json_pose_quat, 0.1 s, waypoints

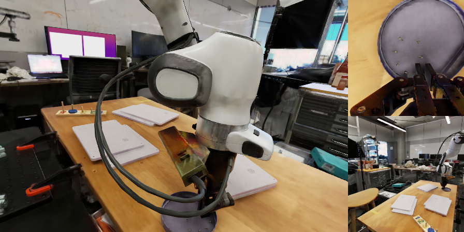R 382 -389 15, -1 1 -100, 44 90 1, 7. Camera 107 -541 333, 67 66 -34, 72 -69 8
{"arm": {"position": [0.382, -0.389, 0.015], "rotation": [0.004, -0.227, -0.974, -0.004], "gripper": 0.007}}

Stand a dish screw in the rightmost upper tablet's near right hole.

{"arm": {"rotation": [0.001, -0.227, -0.974, -0.002], "gripper": 0.008}}
